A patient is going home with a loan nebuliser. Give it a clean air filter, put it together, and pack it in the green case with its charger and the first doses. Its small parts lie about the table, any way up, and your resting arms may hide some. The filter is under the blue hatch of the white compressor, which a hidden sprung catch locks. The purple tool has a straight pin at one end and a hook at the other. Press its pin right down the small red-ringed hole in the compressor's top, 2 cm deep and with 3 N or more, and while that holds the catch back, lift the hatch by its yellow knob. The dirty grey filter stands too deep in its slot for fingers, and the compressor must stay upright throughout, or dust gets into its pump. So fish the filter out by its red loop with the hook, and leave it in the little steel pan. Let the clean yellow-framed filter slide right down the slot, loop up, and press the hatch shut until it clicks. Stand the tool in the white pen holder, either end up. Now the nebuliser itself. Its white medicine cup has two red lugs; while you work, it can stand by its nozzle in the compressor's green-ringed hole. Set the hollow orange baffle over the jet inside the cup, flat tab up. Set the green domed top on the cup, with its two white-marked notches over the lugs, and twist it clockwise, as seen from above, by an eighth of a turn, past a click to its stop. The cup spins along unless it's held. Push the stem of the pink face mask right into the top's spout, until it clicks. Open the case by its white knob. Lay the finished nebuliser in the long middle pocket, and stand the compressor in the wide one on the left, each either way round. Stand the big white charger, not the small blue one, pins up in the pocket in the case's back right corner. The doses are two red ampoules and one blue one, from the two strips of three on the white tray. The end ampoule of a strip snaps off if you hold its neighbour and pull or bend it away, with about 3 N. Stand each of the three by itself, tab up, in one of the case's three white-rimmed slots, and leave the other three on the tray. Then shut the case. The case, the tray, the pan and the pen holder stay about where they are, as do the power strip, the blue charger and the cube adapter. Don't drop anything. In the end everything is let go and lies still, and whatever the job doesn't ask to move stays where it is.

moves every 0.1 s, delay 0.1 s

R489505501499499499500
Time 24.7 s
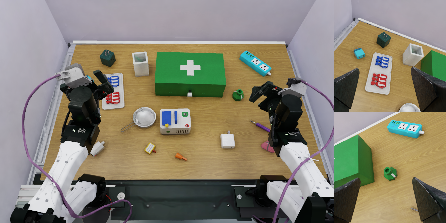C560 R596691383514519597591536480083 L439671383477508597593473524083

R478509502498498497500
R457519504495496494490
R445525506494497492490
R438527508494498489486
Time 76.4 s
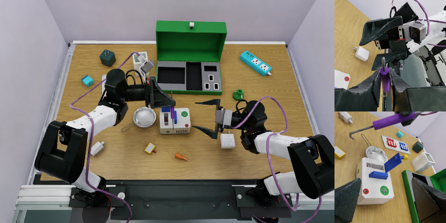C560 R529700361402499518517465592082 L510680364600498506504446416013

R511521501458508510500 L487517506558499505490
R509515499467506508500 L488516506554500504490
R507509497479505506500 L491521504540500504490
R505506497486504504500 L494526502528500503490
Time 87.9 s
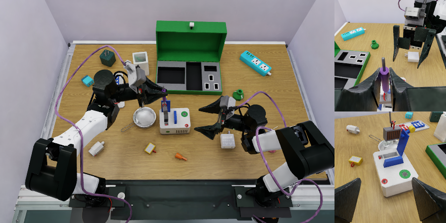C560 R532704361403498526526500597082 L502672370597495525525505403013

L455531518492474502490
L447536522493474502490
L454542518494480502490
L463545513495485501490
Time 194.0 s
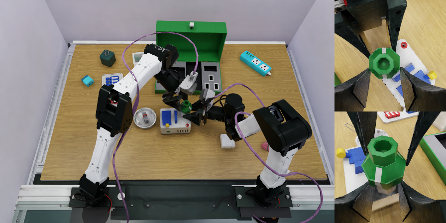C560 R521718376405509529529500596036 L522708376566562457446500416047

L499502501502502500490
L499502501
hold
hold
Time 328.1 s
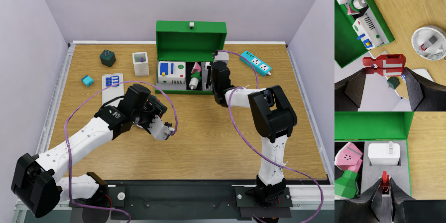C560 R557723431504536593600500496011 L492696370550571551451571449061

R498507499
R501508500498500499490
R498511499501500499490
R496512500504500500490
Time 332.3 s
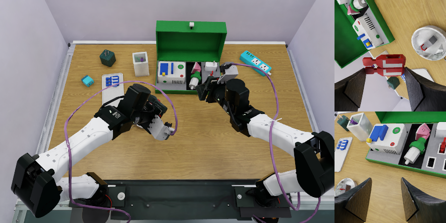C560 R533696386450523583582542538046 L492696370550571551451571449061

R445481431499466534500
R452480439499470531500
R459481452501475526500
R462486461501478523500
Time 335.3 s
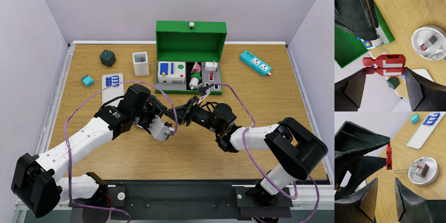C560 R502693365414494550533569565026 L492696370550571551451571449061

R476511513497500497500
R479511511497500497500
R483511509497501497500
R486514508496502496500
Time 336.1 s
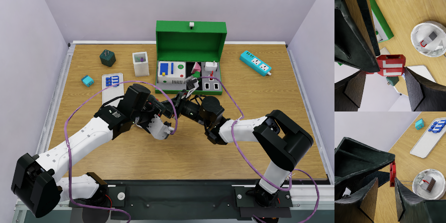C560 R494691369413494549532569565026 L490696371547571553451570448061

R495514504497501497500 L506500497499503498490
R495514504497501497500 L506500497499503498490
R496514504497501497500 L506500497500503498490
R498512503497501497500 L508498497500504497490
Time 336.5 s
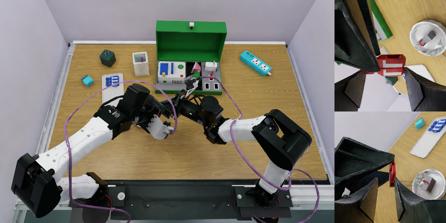C560 R493693369413495549532569565026 L489697371546572552451569447061

R499509502498502497500 L509497497501504497490
R499507501 L510496498501504497490
R499506500 L510497498501504497490
R499504499 L509496498501504497490
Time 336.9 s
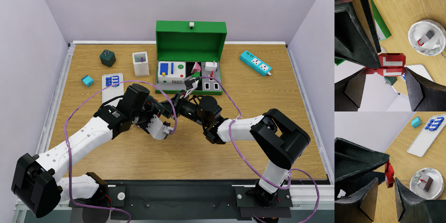C560 R493695370414498550535570563026 L493696369551571548451571449061

L495499504502498501490
R503498501 L483502509502493505490
R503497501 L482503508502492506490
R502496500 L482504507502492506490
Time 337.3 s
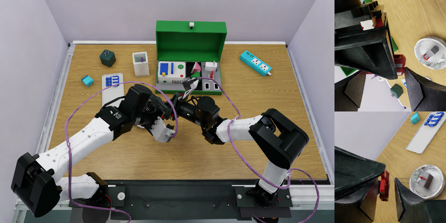C560 R492696370413499550535570562026 L496695368557569546451573451061

R502496500 L483504507502493505490
R501497499 L486504505501494505490
R501497499 L489503502500496504490
R501497499 L494503500500498503490
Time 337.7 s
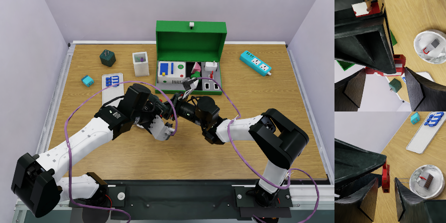C560 R492696370413499550535570562026 L493695371552569550452572450061

R501497499 L497502498
R501497499 L499502498
R501497499 L500502498
R501497499 L501502498
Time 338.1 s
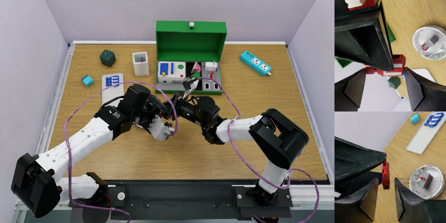C560 R492696370413499550535570563026 L492696371550570551451571450061

R501498499 L501501498
L501501498
hold
hold
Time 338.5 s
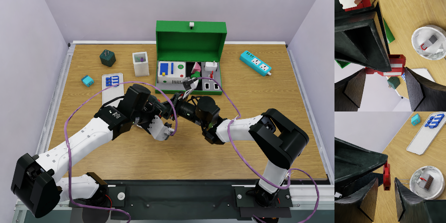C560 R492695370413498550535569563026 L492696370549571551451571449061

hold
hold
R501502500
R501503500
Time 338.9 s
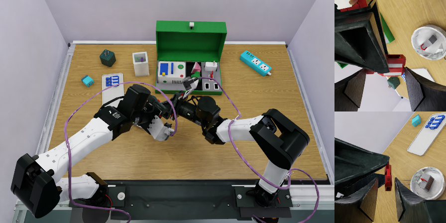C560 R492695370413498550535569563026 L491696370549571551451571449061

R501502500
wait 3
R500503501
R499505501
R499505501
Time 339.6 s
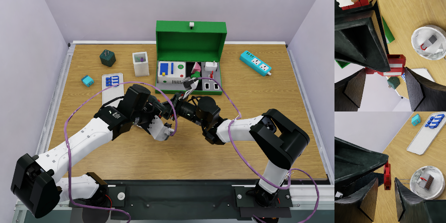C560 R492695369413498550535569563026 L492696370550571551451571449061

R499505501
R499506501
R499507501
R499507501
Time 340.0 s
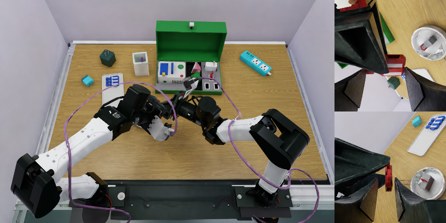C560 R492694369413497550534569564026 L492696370550571550451571449061

R499507501
R499507501
R499505501
R500502500
hold
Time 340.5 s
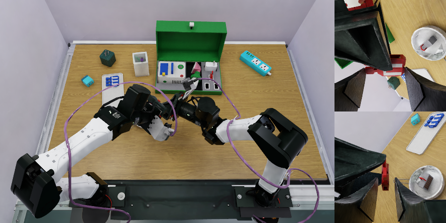C560 R492696370413498550535569563026 L492696370550571550451571449061

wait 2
R500499500500499501493
R500499500500499501493
R500499500500500501494
hold
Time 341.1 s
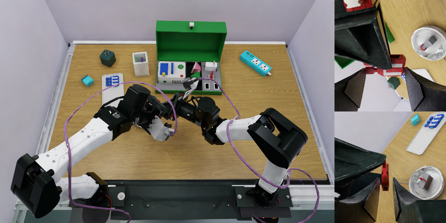C560 R492696370413498550535569563020 L492696370550571550451571449061

hold
hold
R500502499499500500481
R500502499499500500481
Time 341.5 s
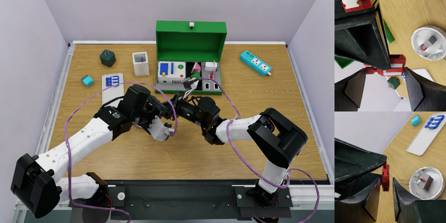C560 R492696370413497550534569564011 L492696370550571550451571449061

R500501500499500500489
R500502500499500499490
R500502500499500499490
R500502500499500499490
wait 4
R506503497
R512503494
R516504492500501499490
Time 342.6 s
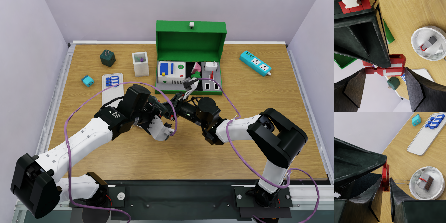C560 R493696369413498550534570563011 L492697370551571549451571449061

R519503491500502499490 L499498502
R517498496504510496490 L498497503
R513488501508518494490 L499497503
R513478510514528489490 L500497503
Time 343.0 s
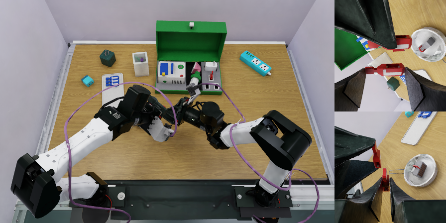C560 R498701367416504555542569559011 L492697370550571550450570449061

R515476515516535483490 L500497502
R527485528516539478490 L496498505497494498490
R538490541514541475490 L492500508493489496490
R551490556514541475490 L483502515486478493490
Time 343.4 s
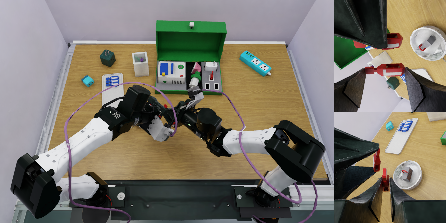C560 R503699371439510579572549549011 L491696371549571551454570446061

R561488564513539475490 L474506521480468490490
R568487568511535477490 L467511524474459488490
R572488571510533477490 L463516522471454487490
R572492571507530477490 L461518520471451486490
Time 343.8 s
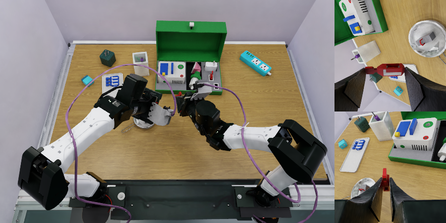C560 R521698388468513594591530527011 L483697379539575553480563425061

R572498571504528476490 L461518518471449486490
R565505565502523478490 L460521516472448485490
R558509557502519481490 L461522516473447485490
R541517542502512487490 L461526514474446485490
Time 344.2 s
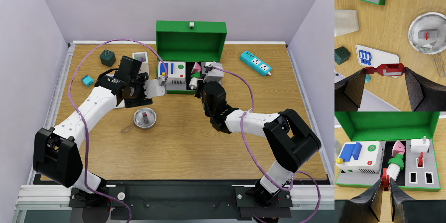C560 R542703408496517599600509502011 L471701389524583550528544415061

R528522532503507491490 L462528513475446485490
R515519524506503496490 L464531513477445486490
R507514519508501500490 L464533513478445486490
R501507514509500502490 L465534514479444487490
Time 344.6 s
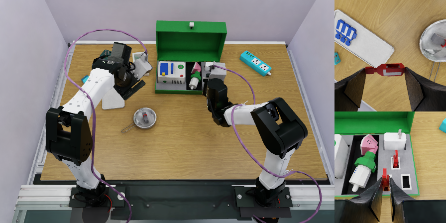C560 R551717415505521598600500495011 L458710398510591541577519439061

R498505510508499502490 L465535514480444487490
R497498506507499502490 L466534514481444488490
R498494504506499502490 L467533512482444489490
R499490503506499501490 L474531507485453492490
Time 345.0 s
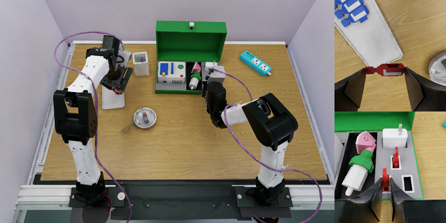C560 R551720416504519598600501495011 L448718405502595532598505479061

R499489503505499501490 L481530502487461494490
R500491503504499501490 L490527495489474496490
R500493503504500500490 L496524495492483497490
R500494502503500500490 L499516494494490498490
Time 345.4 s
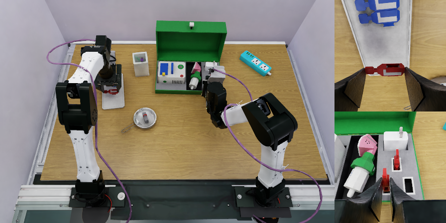C560 R551719417504516599600502496011 L443726407498597524600500509061

R500496501 L500511495496494499490
L500509495496496500490
L500509495496497500490
L500509495496497500490
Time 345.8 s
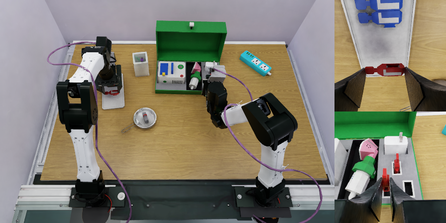C560 R551717417504514599600502496011 L443727407498597524599499512061

L499509495496498500490
L499508495496498500490
L499506495497499500490
L499503495
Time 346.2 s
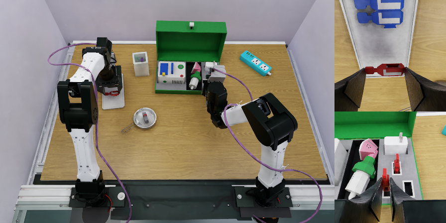C560 R551717417504514599600502496011 L443729406498598522599499514061

L499500496
L499500496
L499500496
L499500496
L499500497
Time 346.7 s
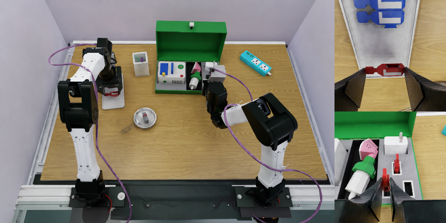C560 R551717417504514599600502496011 L443729406498598521599499514061

L499500497
hold
hold
L500498500
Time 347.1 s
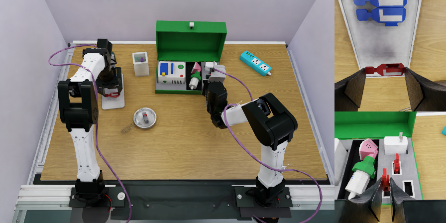C560 R551717417504514599600502496011 L443730405498598520599499514061

L500497501
L500497501
R500506500 L500505502
R500511499498500499490 L499512503500500501490
R501515499497500498490 L499516503
R501514499497500499490 L499517507
R500512499498500499490 L499515508
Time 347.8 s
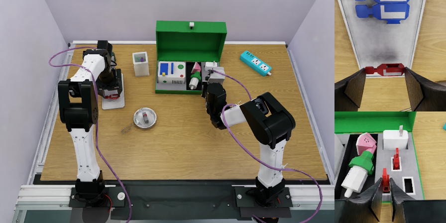C560 R551722416504517598600500496011 L442732404497598518599500514061

R500513499498500499490 L500513508
R499513499500500500490 L500511508
R497513498502499501490 L500511506
R497509498 L500511506
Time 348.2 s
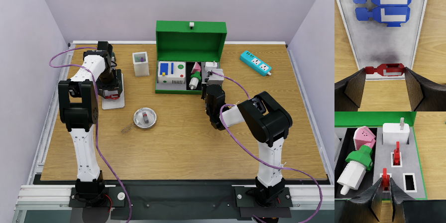C560 R551726416504518598600499496011 L442732404497598520599500514061

R497503498 L500511505
R498500498 L500509505
R498500499 L500506503
R498500499 L500501502
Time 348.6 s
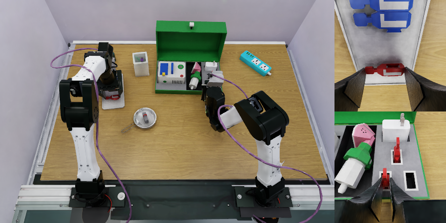C560 R551727416504516599600500496011 L442735405497598519599500514061

R498500499 L500498502
L500498501
L500498500
hold
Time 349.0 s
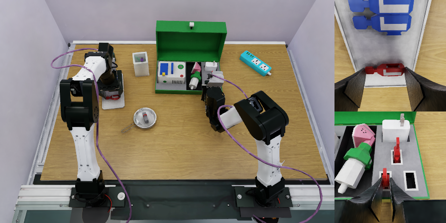C560 R551727416504516599600501496011 L442735406497598520599500514061

hold
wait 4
R499500500500500500514 L500498500500500500514
R500500500500500500510 L500498500500500500512
R500500500500500500509 L500498500500500500511
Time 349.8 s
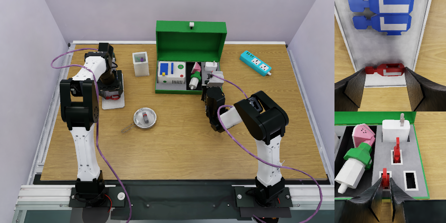C560 R551727416503516599600501496021 L442735406497598520599500514072

hold
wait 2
R500495491 L502488498
R499489481 L503478496
R500478473497500498500 L500467507504499500500
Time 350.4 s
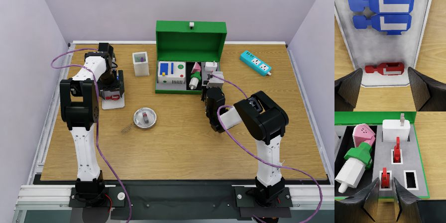C560 R551727415503516599600501497021 L442735405497598518599501514073

R502466470495500497500 L497457522508499501500
R508441479488499495500 L495453539513498501510
R514423486482499492500 L493456548514497502510
R519422486475498491535 L493473539510497502508
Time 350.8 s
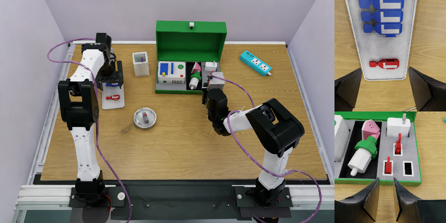C560 R550714406501524597600495500021 L442720416496595532599499515082

R521428483471496490535 L494492527504497502500
R534458467465495489540 L496506508498498501500
R543481451460494490528 L498507502497498500500
R554495436460493493523 L499505499
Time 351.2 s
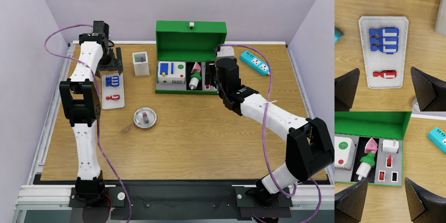C560 R556690404499543590599490506073 L441718422494593536599500516082

R559496427464493498510 L499502501
R566497416466493501500 L499502502
R568496411468492504500 L499502502
R556496421475492505500 L500502503
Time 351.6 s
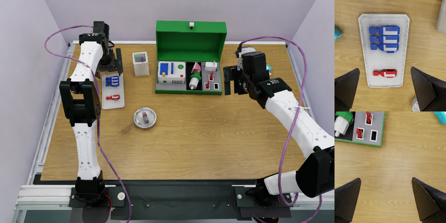C560 R578690383498571570599492510082 L441718422494593535599500517082

R542497433481492505500 L500503502
R520498453488491504500 L500502501
R510500468492492503500
R502500481496494502500
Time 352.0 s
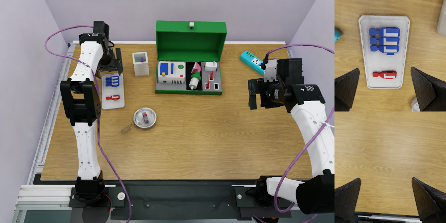C560 R589690368493581559599498514082 L440718423494594535598500518082

R500498488498496502500
R499497491
R500497493
R501496494
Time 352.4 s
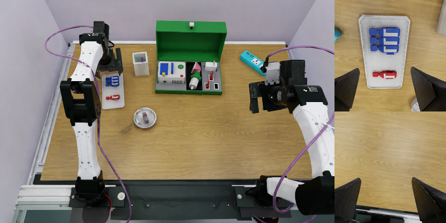C560 R589690366491582557598499518082 L440718423494594535598500518082

R501496494
R501496495
R500498497
hold
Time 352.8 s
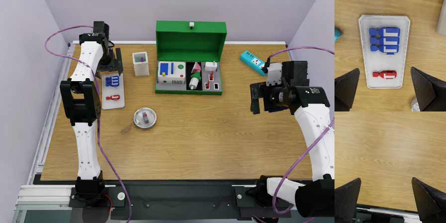C560 R589689365490582557598500518082 L440718423494594535598500518082

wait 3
L499510504500501500500
L499521508500502500500
L498533512500503500500
L497544517500504500500
